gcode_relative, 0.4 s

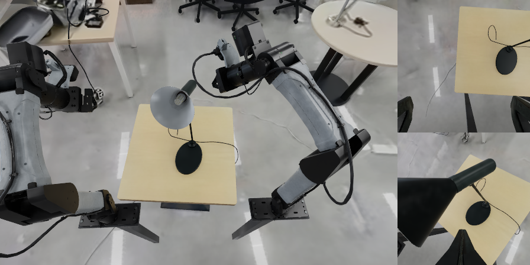R 323 -76 644, 41 53 -74, 54 -80 -27, 0. L 269 351 623, 47 -2 -88, -2 -100 1, 98. Camera -158 1 1141, 52 -3 -85, -4 -100 1

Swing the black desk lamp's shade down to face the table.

T1 G91 G1 X3.1 Y16.5 Z0.6 A0.9 B-0.5 C1.8 S0.0
